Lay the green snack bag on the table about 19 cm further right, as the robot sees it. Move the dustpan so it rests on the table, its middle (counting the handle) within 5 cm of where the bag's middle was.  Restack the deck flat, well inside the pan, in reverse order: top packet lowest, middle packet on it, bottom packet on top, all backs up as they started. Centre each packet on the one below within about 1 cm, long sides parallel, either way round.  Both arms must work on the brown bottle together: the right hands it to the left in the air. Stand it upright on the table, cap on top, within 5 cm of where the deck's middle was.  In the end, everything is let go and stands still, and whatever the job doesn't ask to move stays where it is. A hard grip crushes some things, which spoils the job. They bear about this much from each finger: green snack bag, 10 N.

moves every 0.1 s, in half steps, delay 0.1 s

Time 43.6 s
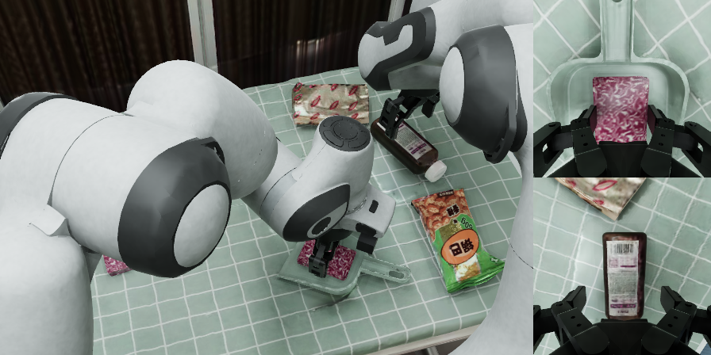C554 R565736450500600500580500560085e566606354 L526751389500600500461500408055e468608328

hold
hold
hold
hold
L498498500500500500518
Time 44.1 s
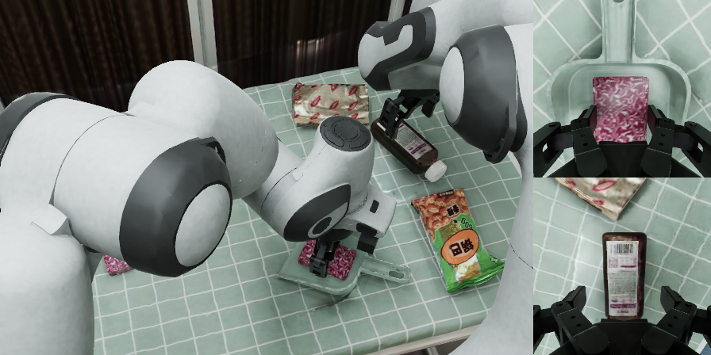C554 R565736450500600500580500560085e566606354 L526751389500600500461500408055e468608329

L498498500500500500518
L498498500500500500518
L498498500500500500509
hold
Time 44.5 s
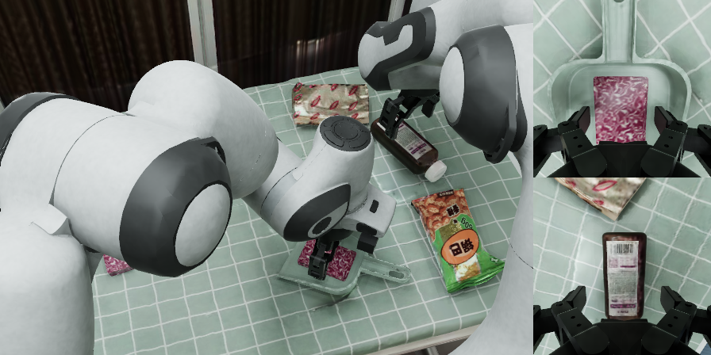C554 R565736450500600500580500560085e566606354 L526751389500600500461500408073e468608329

hold
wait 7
L494476499500494500512
L488454499500488500512
L457450499500480500509
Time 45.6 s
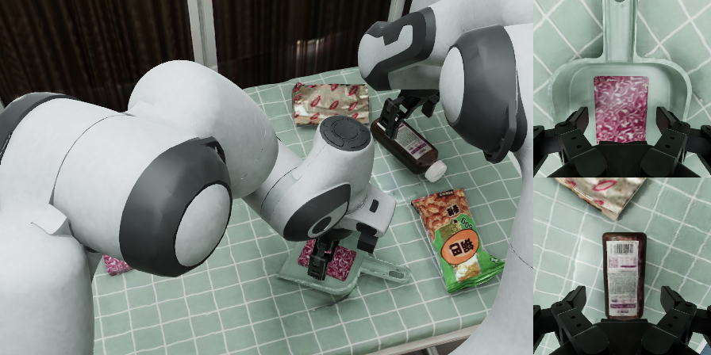C554 R565736450500600500580500560085e566606354 L526750390500600501462501408085e467607328

L427454494498474501500
L406464487496474501500
L391478481496472501500
L390486478496474501500
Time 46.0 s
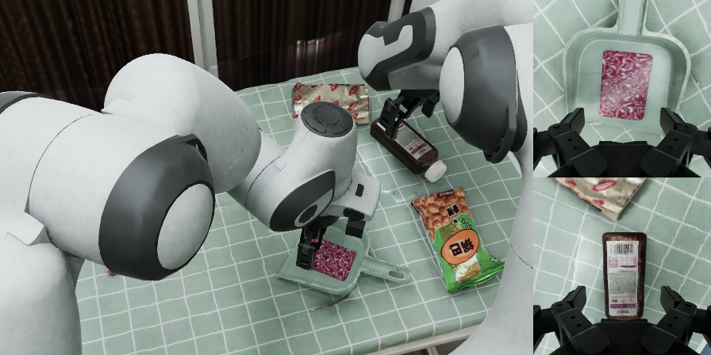C554 R565736450500600500580500560085e566606354 L516745392500600501473501404085e463604325

L392490477496474499500
L427490478498480500500
L429490480499480498500
L426490481499480498500
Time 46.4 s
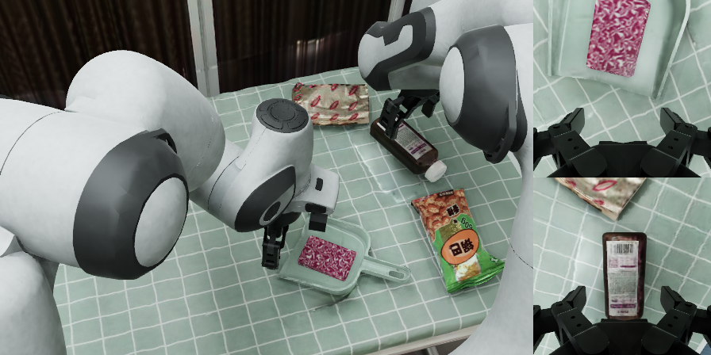C554 R565736450500600500580500560085e566606354 L502745392499600500483500401085e458601322

L414490482499478498500
L430492484499482498500
L425492485499482498500
L423492485499482498500
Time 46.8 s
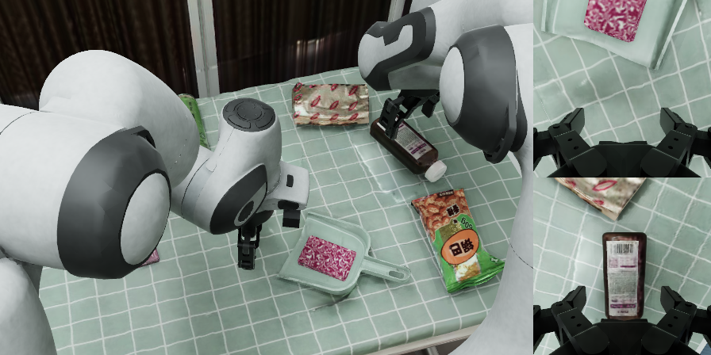C554 R565736450500600500580500560085e566606354 L491745392498600500493500400085e455599321

L413492484499480496500
L432492485501484496500
L427492486501484496500
L423492485499484498500
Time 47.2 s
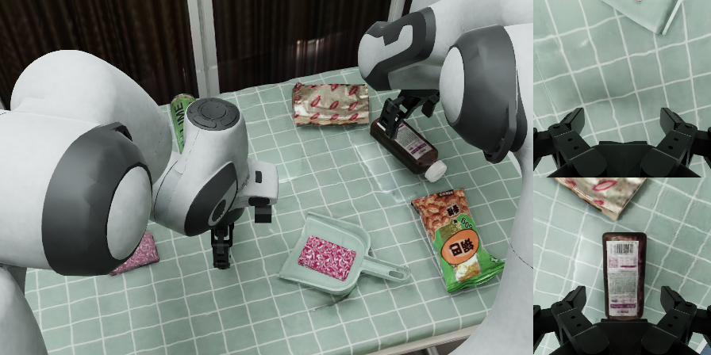C554 R565736450500600500580500560085e566606354 L480745392499600500503500400085e452598319

L415492485499482498500
L433492487499488498500
L429492486501486496500
L427492488501484496500
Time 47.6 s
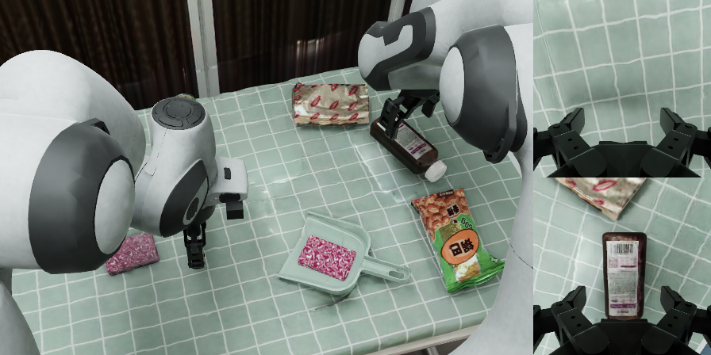C554 R565736450500600500580500560085e566606354 L468745392498600500512500401085e449597318

L415492487501482496500
L433492487499488498500
L429492486499486498500
L431492489499486496500
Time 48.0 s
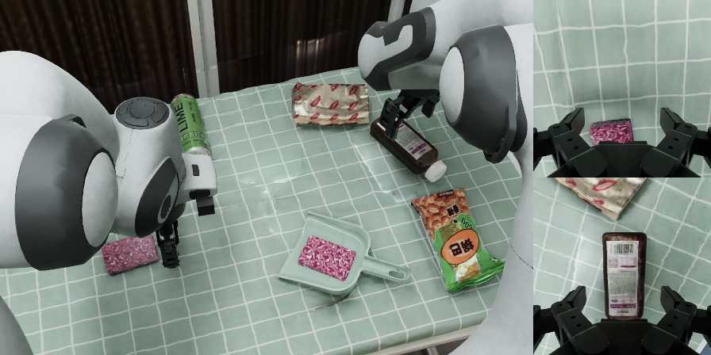C554 R565736450500600500580500560085e566606354 L457744392498600500521500402085e446596317

L427494488499484496500
L437494486501488496500
L448502487500490498500
L462510486500492498500
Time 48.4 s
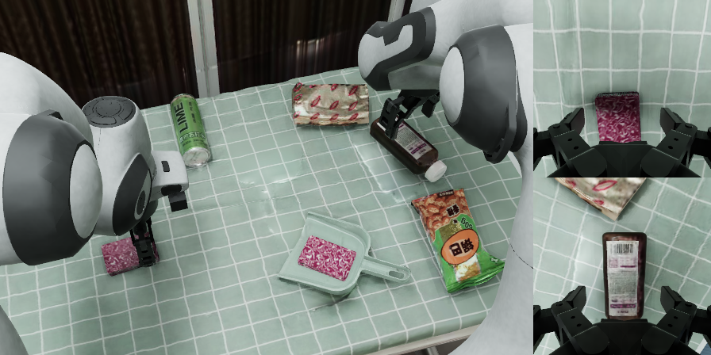C554 R565736450500600500580500560085e566606354 L446744392499600500530500404085e443596317

L470514488499494496500
L476516490499494496500
L482518491499496496500
L487522493
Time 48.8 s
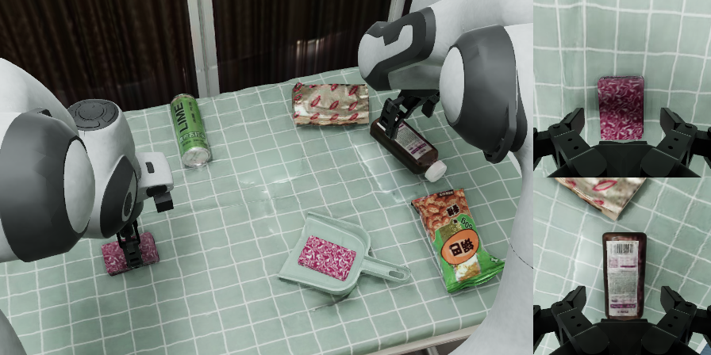C554 R565736450500600500580500560085e566606354 L441745392498600500533500406085e442596317

L496526493
L500528494
L500530494
L499530496
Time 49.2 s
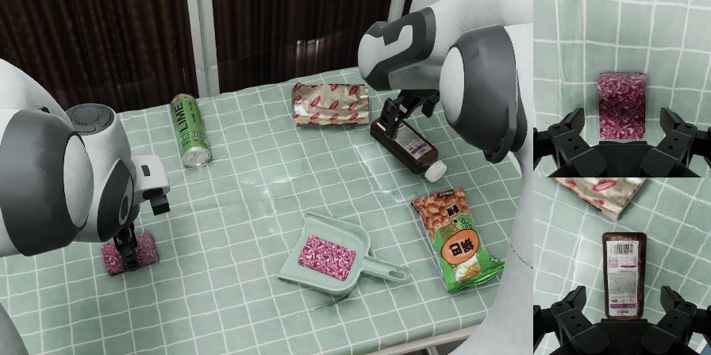C554 R565736450500600500580500560085e566606354 L441748391499600500534500406085e441597319

L497524497
L499518498
L498512500
L500510500
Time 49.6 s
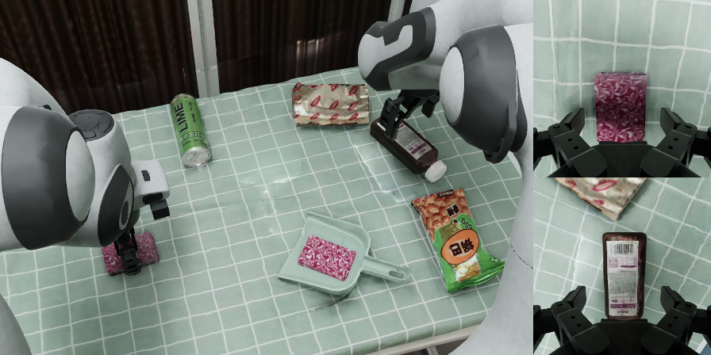C554 R565736450500600500580500560085e566606354 L441750391499600500534500406085e441598320

L500508500
L500508500
L500508500
L500508500
L500508500
L500508500
L500506500
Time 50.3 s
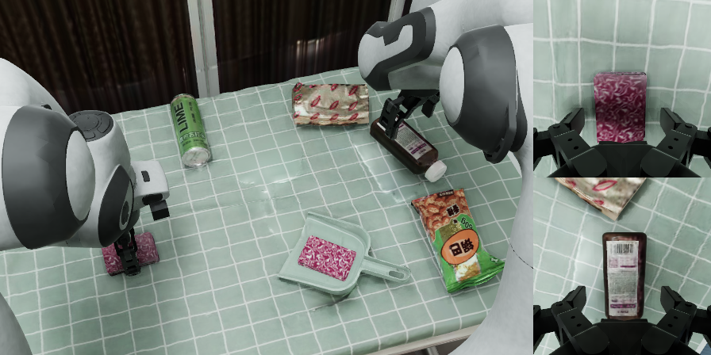C554 R565736450500600500580500560085e566606354 L441750391500600500533500406085e441598320

L500504500
hold
hold
hold
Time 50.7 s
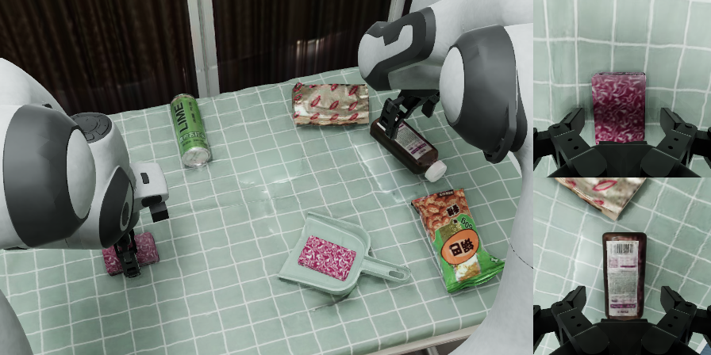C554 R565736450500600500580500560085e566606354 L441751391500600499533499406085e441598321

hold
L499500506
L498498508
L498500508
L499500506
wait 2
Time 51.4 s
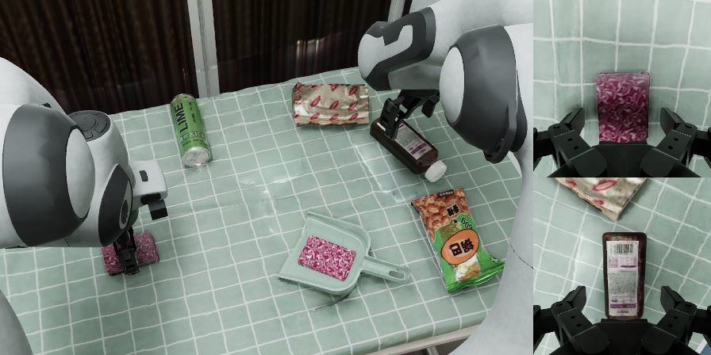C554 R565736450500600500580500560085e566606354 L440750392500600500533500406085e441599321

hold
hold
L500502498
L500502498
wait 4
L500500500500498500460
L500500498500498500460
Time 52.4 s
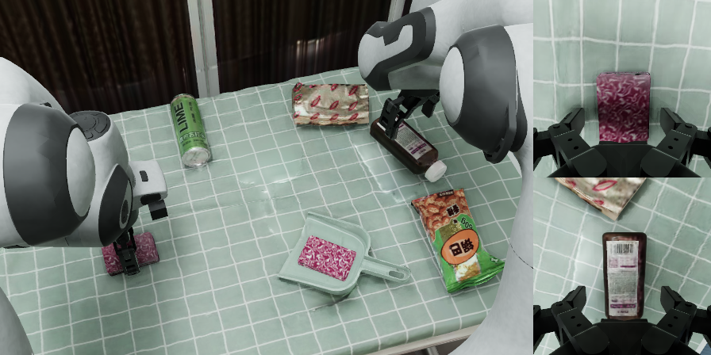C554 R565736450500600500580500560085e566606354 L440751392500600500533500406081e441599321

L500500498500500500463
L500500498500500500472
L500500498500500500481
L500500498500500500489
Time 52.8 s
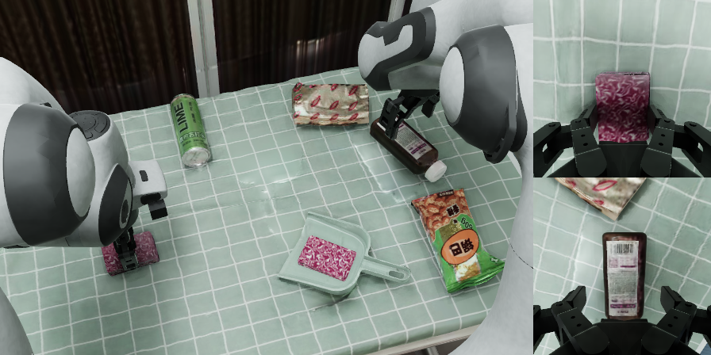C554 R565736450500600500580500560085e566606354 L440751392500600500533500406055e441599321

L500500498500500500489
L500500498500500500489
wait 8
L504478499500506500490
L509456498500512500490
L538450497500520500490
L565446496500524500490
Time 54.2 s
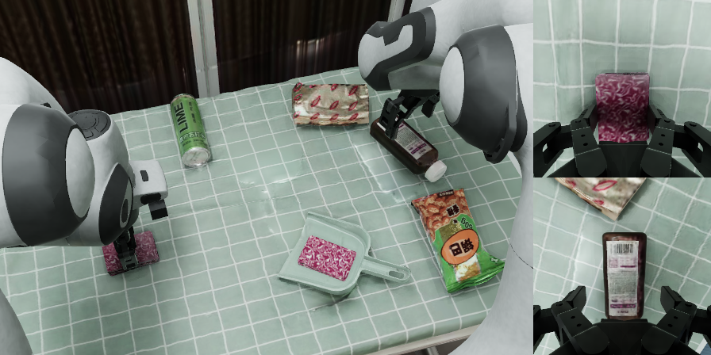C554 R565736450500600500580500560085e566606354 L441749392501600500529500404055e441598320

L580450493500524502490
L591462490500524502490
L594474487500524502490
L594482487499524504490
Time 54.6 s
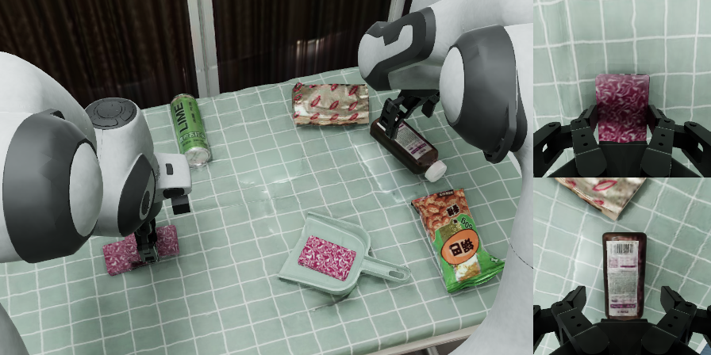C554 R565736450500600500580500560085e566606354 L454745393502600500518500402055e444596317

L594486487499524504490
L593486490499524504490
L592486494501522504490
L593486499501522504490
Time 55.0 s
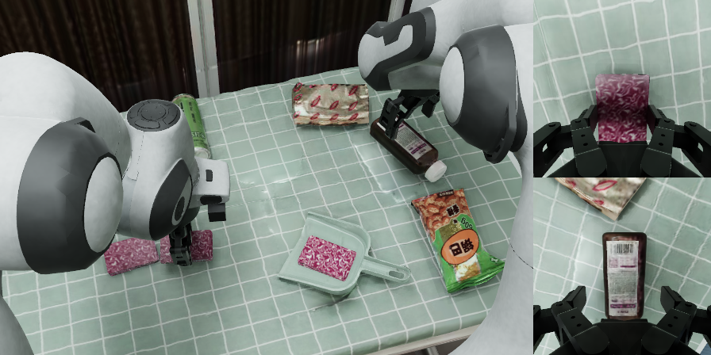C554 R565736450500600500580500560085e566606354 L469744390502600500504500400055e448596317

L595488501501520504490
L596490504499520504490
L596494504499520506490
L597498506499520506490
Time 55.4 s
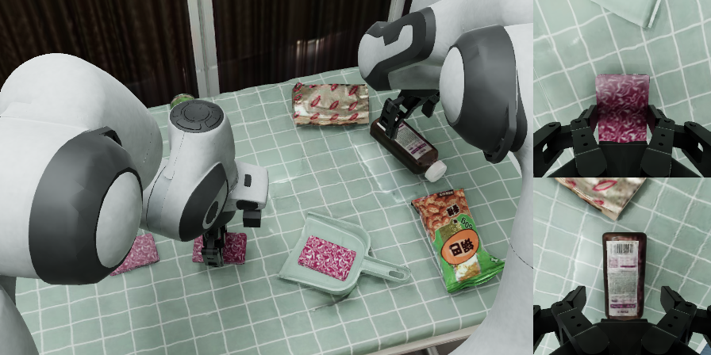C554 R565736450500600500580500560085e566606354 L484743389502600500492500400055e452596317

L597502506501520504490
L599502507501520504490
L599504507501520504490
L599502508499520504490
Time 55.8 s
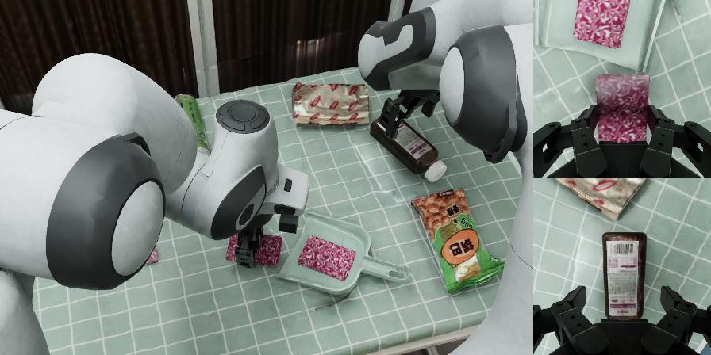C554 R565736450500600500580500560085e566606354 L498743389502600500480500402055e457598319

L599502508499520504490
L600502511501520504490
L594502511500518506490
L571502512500512506490
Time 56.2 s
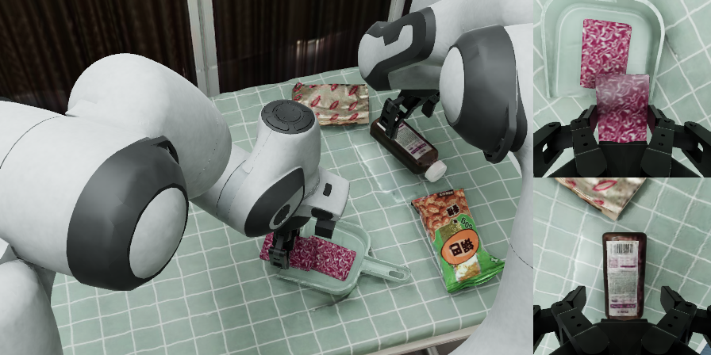C554 R565736450500600500580500560085e566606354 L513743388502600499469500405055e461600321

L559510511501510504490
L547516512501508504490
L541518510501508504490
L539518510501508504490
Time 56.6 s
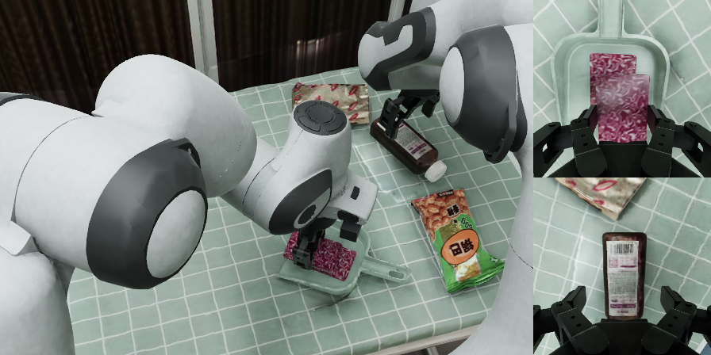C554 R565736450500600500580500560085e566606354 L521744388502600499463500407055e464603323

L535516509501506504490
L527516509503504505490
L518516509502502507490
L512518509503500505490
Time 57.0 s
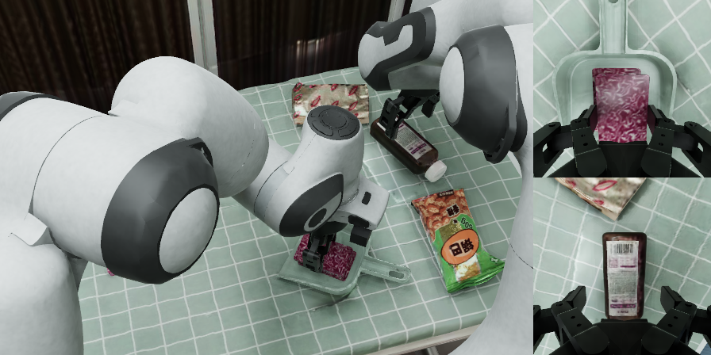C554 R565736450500600500580500560085e566606354 L525746388502600499460500408055e466605326

L508518510503498505490
L505520512503498505490
L505514514503496505490
L505508514505496505490
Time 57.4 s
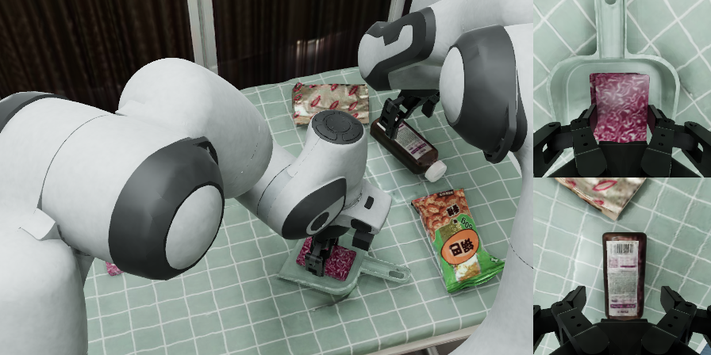C554 R565736450500600500580500560085e566606354 L525749388502600498459498409055e466607327

L505504514505496503490
L505500514505498503490
L505500514505498503490
L505500514505498503490
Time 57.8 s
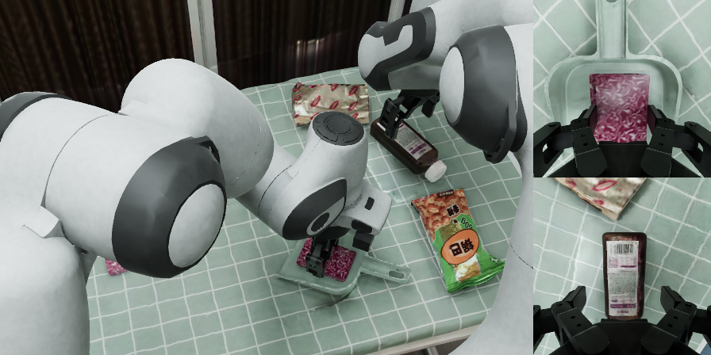C554 R565736450500600500580500560085e566606354 L525749388502600498460498409055e467607328

L503500513505498503490
L503500511505498503490
L503500511505498503490
L503500511505498503490
L503500511505498503490
L503500511505498503490
L503500511
L504502509
L503502505
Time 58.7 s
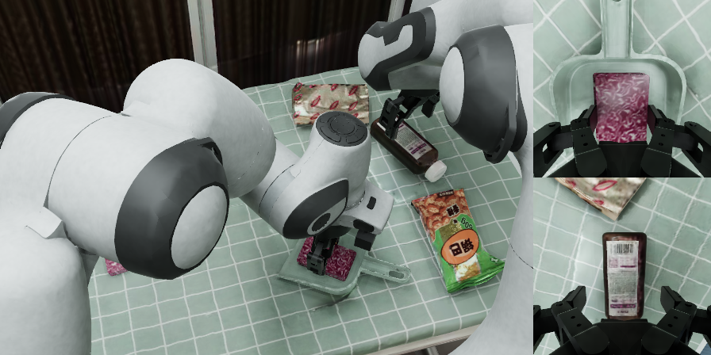C554 R565736450500600500580500560085e566606354 L526749389500600500460500408055e467607327

L501502504
hold
hold
L500502502500500500518
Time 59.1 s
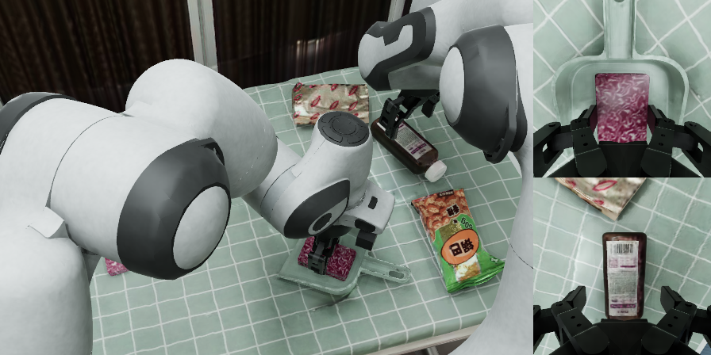C554 R565736450500600500580500560085e566606354 L526749389500600500460500408055e468607328

L500502502500500500518
L500502502500500500518
L500500502500500500509
hold
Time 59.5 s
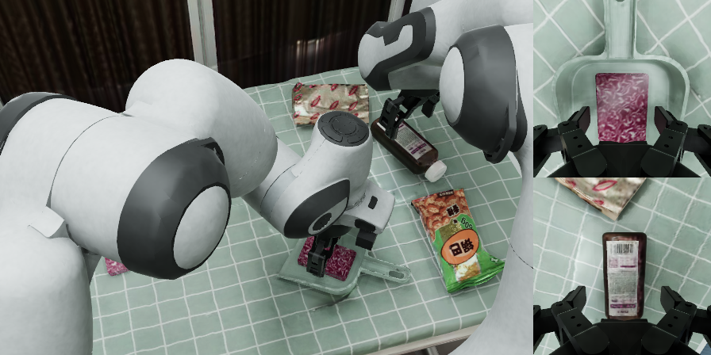C554 R565736450500600500580500560085e566606354 L526749390500600500460500408073e468608328

hold
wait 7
L488480499500492500512
L477460500500484500512
L449460499500478502509
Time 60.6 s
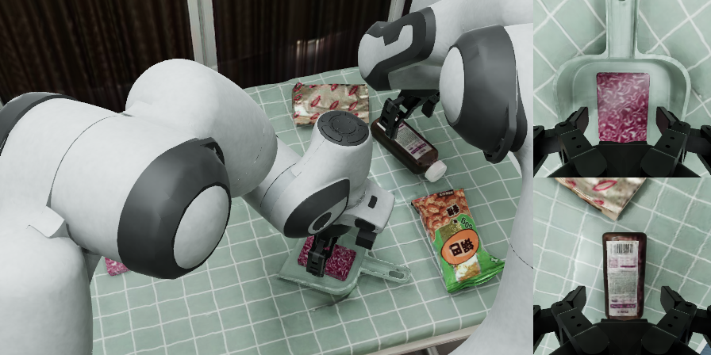C554 R565736450500600500580500560085e566606354 L525749390500600500462500407085e467607327

L420460496500474502500
L400468487498474501500
L389476480498472500500
L388480476498472500500
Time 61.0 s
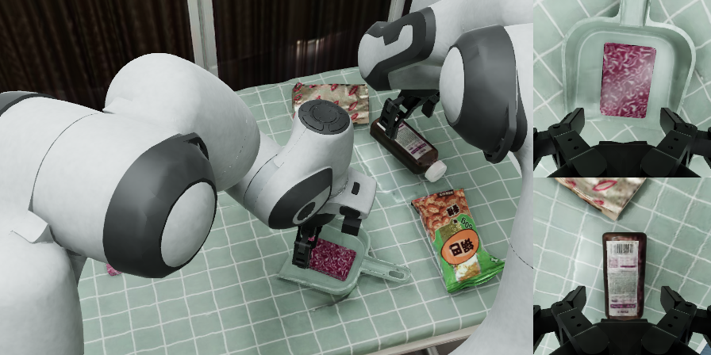C554 R565736450500600500580500560085e566606354 L515746393499600500473500404085e463605326

L391482475499472498500
L424482475499480498500
L426482475501480496500
L423482477501480496500
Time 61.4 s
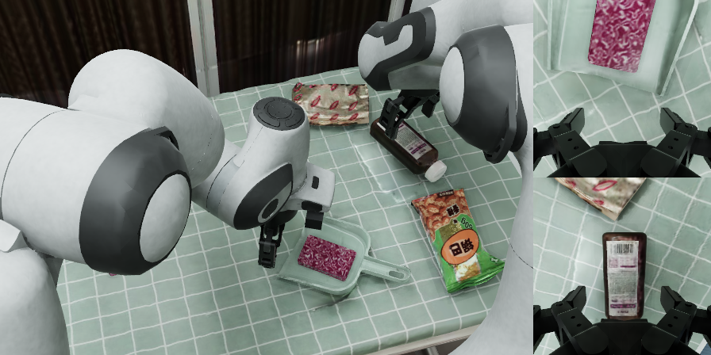C554 R565736450500600500580500560085e566606354 L501746393498600499484499401085e459602324

L411482477501476496500
L427482479501482496500
L422482480501480496500
L420482480501480496500
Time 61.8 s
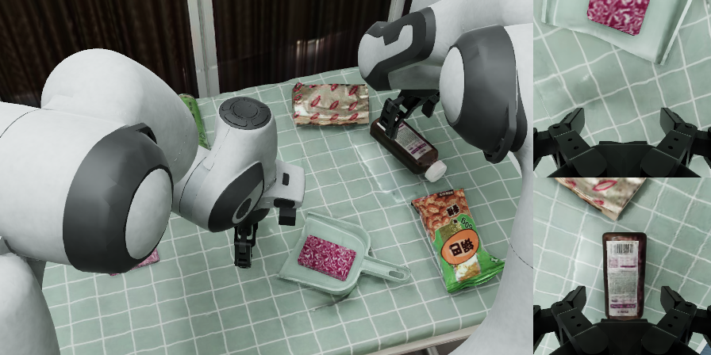C554 R565736450500600500580500560085e566606354 L489746393498600499494499400085e455600322

L410484479501478496500
L429484480501484496500
L425484479501484496500
L422484480501482496500
